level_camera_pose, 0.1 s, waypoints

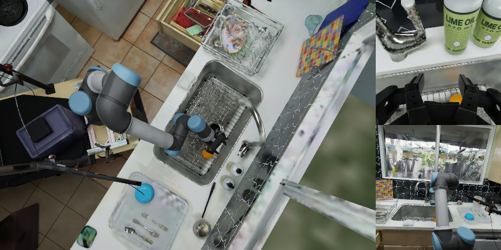R 187 1233 -17, 52 75 -42, -67 5 -74, 53. Camera 1576, 0 100 9, 100 0 0
R547808246552575458433505426053

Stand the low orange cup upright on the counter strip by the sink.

R537839242529590467420504440085
